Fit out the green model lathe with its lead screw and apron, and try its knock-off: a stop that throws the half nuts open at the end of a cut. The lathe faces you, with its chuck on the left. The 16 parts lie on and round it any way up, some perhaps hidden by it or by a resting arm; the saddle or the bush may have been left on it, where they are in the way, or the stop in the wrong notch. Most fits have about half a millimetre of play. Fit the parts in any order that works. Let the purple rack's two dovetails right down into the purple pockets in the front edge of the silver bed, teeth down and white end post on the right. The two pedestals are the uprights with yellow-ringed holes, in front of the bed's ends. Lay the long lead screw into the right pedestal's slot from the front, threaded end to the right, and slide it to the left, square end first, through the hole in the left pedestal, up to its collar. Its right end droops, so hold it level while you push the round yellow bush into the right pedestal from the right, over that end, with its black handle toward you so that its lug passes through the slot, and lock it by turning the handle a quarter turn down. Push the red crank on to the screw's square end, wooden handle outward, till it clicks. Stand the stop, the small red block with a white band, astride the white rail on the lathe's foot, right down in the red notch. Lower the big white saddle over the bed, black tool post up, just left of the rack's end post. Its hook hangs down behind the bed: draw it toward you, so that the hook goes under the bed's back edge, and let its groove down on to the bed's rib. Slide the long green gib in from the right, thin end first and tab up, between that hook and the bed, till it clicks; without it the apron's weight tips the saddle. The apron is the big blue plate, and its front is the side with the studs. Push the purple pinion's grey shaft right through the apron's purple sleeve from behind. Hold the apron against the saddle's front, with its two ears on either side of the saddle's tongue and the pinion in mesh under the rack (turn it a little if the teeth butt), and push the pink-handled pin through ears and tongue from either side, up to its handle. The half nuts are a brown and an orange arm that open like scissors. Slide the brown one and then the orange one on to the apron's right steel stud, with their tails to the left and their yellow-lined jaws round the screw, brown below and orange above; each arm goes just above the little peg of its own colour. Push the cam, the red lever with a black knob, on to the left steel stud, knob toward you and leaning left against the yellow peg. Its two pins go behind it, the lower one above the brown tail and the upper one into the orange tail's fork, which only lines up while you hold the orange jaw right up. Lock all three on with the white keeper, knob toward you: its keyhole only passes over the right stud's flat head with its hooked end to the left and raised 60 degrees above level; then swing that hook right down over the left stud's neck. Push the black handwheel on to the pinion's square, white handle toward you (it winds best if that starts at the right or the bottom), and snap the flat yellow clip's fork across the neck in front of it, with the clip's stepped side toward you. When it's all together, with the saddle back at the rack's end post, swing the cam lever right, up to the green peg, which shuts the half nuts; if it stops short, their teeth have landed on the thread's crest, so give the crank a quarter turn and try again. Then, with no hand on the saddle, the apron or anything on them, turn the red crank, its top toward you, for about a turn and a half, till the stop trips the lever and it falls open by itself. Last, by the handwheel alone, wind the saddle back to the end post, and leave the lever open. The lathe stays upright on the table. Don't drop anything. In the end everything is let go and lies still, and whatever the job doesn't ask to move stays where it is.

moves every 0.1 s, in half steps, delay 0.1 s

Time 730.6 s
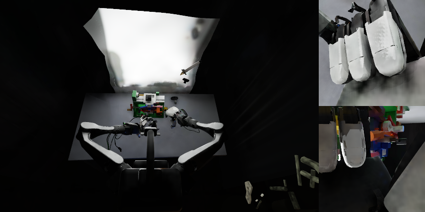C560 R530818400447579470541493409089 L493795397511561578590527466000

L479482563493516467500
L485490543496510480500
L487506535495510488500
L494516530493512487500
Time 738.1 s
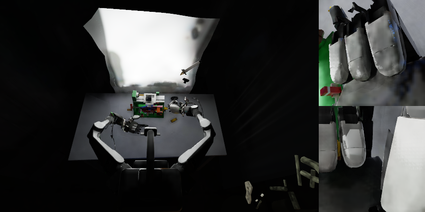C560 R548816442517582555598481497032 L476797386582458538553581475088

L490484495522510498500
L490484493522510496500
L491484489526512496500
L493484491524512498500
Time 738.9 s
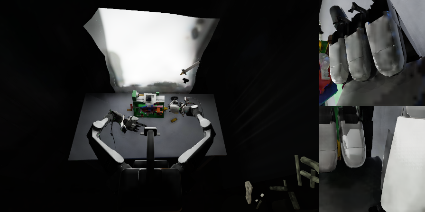C560 R548816442517582555598481497032 L473796384586453521550586489088

L500486498
L498486498
L498490500
L500494500
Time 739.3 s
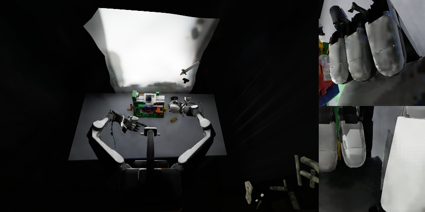C560 R548816442517582555598481497032 L474795383585452520551585488088

hold
hold
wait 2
R495510514
R490518525
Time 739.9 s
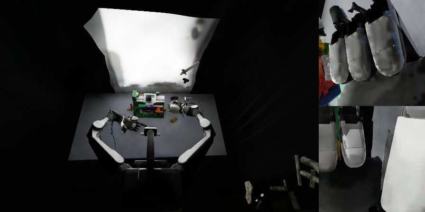C560 R548817443517582555598482498032 L474795384585451519551585488088

R488520525
R488518521
R491516517
R493512515
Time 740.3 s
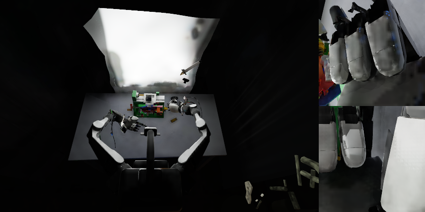C560 R546820447517582555598481497032 L474794384585451519551585488088

R493510513
R493510513
R493510513
R493510513
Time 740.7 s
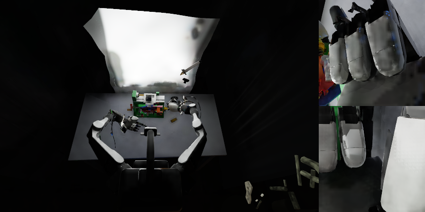C560 R545822449517582555598481497032 L474794384585451519551585488088

R493508510
R496504506
hold
hold
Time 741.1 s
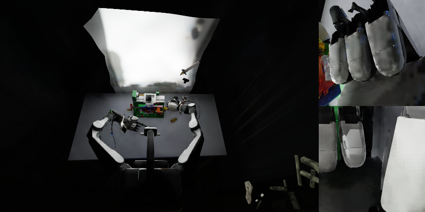C560 R545823451517582555598481497032 L474794384585451519551585488088

hold
hold
R498500500500500500470
R498498500500500500470
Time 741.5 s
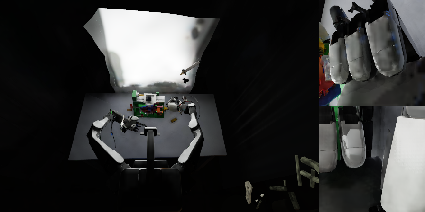C560 R545823451517582555598481497020 L474794384585451519551585488088

R500500500500500500484
R500500500500500500492
R500500500500500500492
R500500500500500500492
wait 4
R504488498
R508478497
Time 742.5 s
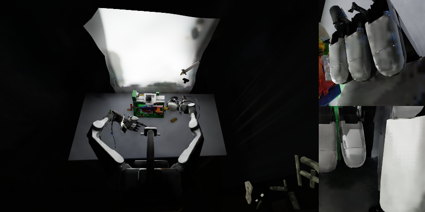C560 R544823450517582555598481498012 L474794384585451519551585488088

R513462487502500500492
R522452480
R524448470
R525446468
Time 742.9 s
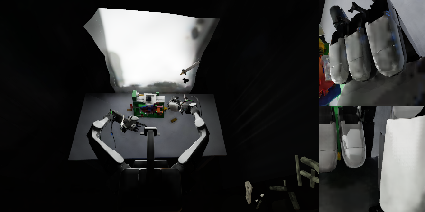C560 R547816447517582555598481497012 L474794384585451519551585488088

R516466479
R507484490
R498498496
hold
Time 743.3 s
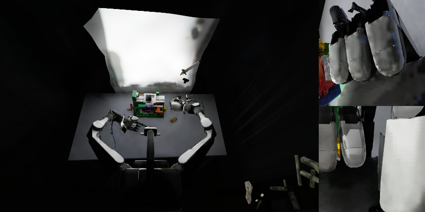C560 R550811445518582555598481496012 L474794384585451519551585488088

hold
hold
hold
hold
R488480471494500504492
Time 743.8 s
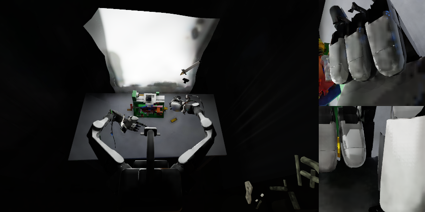C560 R550811444518582555598481497012 L474794384585451519551585488088

R475460440487498509492
R467450429487496513492
R473454432487496511492
R480466444489498507492
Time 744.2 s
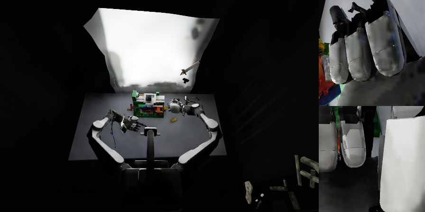C560 R544804433511587547599487500012 L474794384585451519551585488088

R478466446489498509492
R472466442487498511492
R476468448489496509492
R472470448489496509492
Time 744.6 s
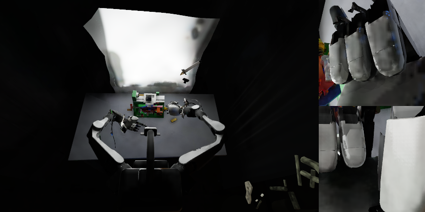C560 R539798422505592540600494503012 L474794384585451519551585488088

R470468442487496511492
R472472446487496511492
R468474445485496511492
R464474443483496513492
